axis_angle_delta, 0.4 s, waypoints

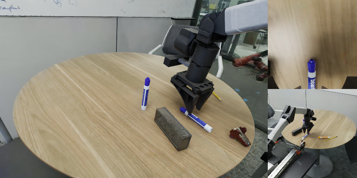R 488 3 42, 12 -1 -99, 1 -100 1, 40. Camera 268 403 334, 71 -50 -51, -53 -84 8

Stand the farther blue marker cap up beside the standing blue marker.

position: -1.0 0.0 -2.7; rotation: 0.04 1.00 0.00 3.4; gripper: 4.0
